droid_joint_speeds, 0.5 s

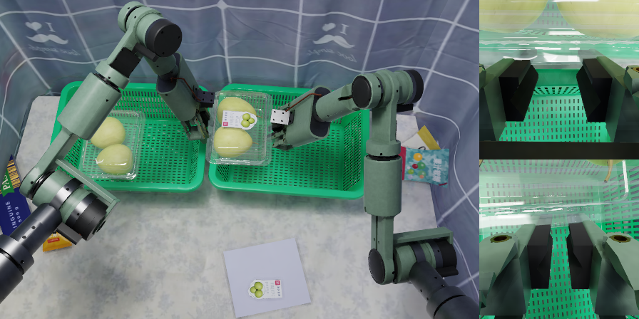R joints 147 -100 -73 -76 12 110 -69, 571 -96 135, 24 39 -89, 97 -13 20, 10. L joints 11 105 -81 -39 -34 104 47, 575 49 136, -10 -31 -95, -99 3 10, 28. Camera 17 -39 1180, 42 1 -91, 3 -100 0

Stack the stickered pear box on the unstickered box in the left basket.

[0.01, -0.01, -0.12, 0.06, 0.09, -0.12, 0.14, 0.85, 0.04, -0.11, 0.18, -0.10, -0.15, 0.06, -0.04, 0.61]
